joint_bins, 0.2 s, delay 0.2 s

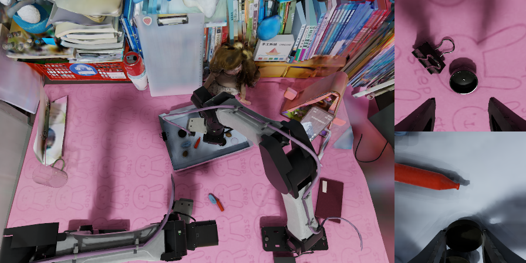R joints 35 128 94 -56 0 -45, 344 -73 17, 0 0 -100, 98 -18 0, 31. L joints -85 94 56 -52 0 -77, 21 44 56, 0 0 -100, -15 -99 0, 45. Camera 48 -6 822, 37 -1 -93, -2 -100 0

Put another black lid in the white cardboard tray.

128 128 128 128 128 128 52 128 128 128 128 128 128 128
